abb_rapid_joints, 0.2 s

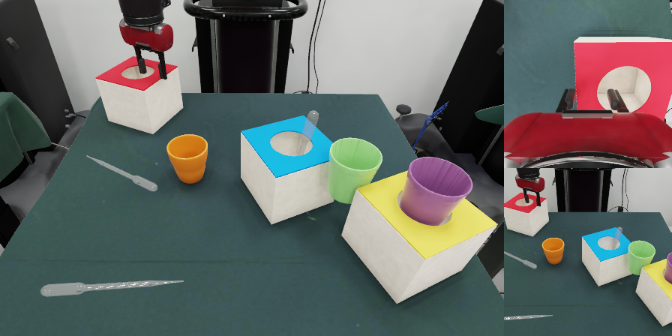R joints -52 -40 1 124 -12 6 87, 373 -214 126, 0 0 -100, -44 -90 0, 41. Camera 1070 -35 458, -75 5 -66, 4 100 2
MoveAbsJ [-51.7,-39.7,0.8,124.0,-11.9,6.5,87.1], vmax, fine, tool0;
g_MoveTo 41.4;

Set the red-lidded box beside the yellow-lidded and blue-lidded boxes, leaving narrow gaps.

MoveAbsJ [-51.2,-36.9,0.4,122.9,-12.1,5.1,87.3], vmax, fine, tool0;
g_MoveTo 42.0;
